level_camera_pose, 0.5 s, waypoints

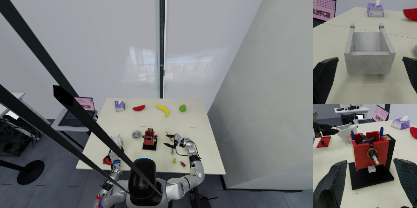R 52 841 392, -95 11 30, 31 0 95, 60. L -340 919 356, -30 16 94, 95 -1 30, 81. Camera 1005, -2 74 67, 100 3 0
R513710348405511530531500595060 L415730339470516594595499530081

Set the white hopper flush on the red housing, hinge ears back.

R513710348405511530530501595060 L415731338468519593595500532082
